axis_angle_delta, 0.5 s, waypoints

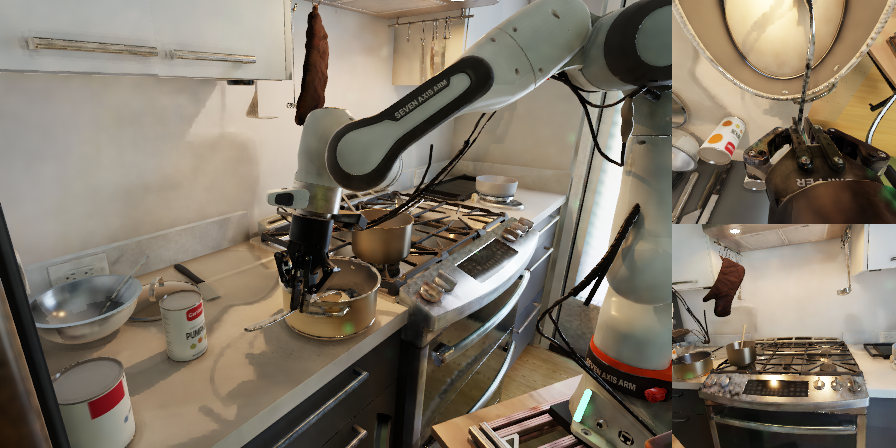R 238 533 113, -15 22 -96, -80 -60 -1, 18. Camera -367 687 481, 89 -33 -33, -34 -94 1

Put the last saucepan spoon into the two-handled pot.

position: 1.5 -1.5 3.7; rotation: 0.90 0.42 0.13 0.2; gripper: 4.2
